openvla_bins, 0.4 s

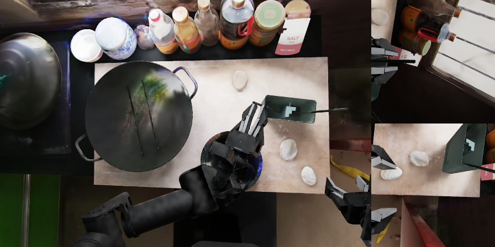R 422 155 669, 9 -42 90, 99 -8 -14, 68. L 193 -35 665, 41 -91 9, 77 29 -56, 19. Camera 871, -14 -5 -99

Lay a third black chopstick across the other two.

128 128 128 128 128 128 163 131 120 129 128 128 128 47
